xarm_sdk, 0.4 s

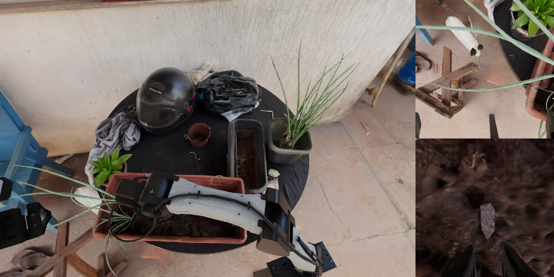R 249 58 139, 14 3 -99, 1 -100 -3, 23. L 274 356 310, 47 1 -88, 1 -100 -1, 98. Camera 37 -3 800, 55 -17 -82, -30 -95 0
right.set_servo_cartesian([248.9, 58.3, 139.1, -178.3, -7.8, 0.4])
right.set_gripper_position(200)
left.set_servo_cartesian([274.0, 356.4, 310.1, -179.7, -27.9, 0.3])
left.set_gripper_position(850)

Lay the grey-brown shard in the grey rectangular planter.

right.set_servo_cartesian([251.1, 58.5, 132.1, -178.8, -7.8, 0.6])
right.set_gripper_position(204)
left.set_servo_cartesian([274.0, 356.3, 310.2, -179.7, -27.9, 0.3])
